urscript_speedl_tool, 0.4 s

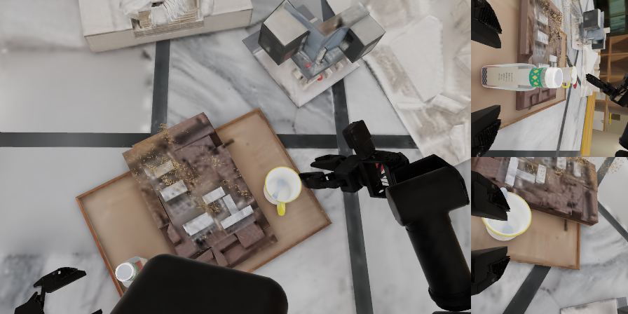R 255 866 246, -53 80 27, 71 25 66, 40. L -254 865 -48, 80 41 45, 49 0 -87, 82. Camera 1020, 7 95 30, 100 -7 0

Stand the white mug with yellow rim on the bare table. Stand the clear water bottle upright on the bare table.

speedl(in_tool([-0.029, 0.004, 0.086, 0.00, 0.00, 0.00]), a=5) # right
rq_move(132) # right
speedl(in_tool([-0.004, 0.003, 0.125, 0.00, 0.00, 0.00]), a=5) # left
rq_move(0) # left
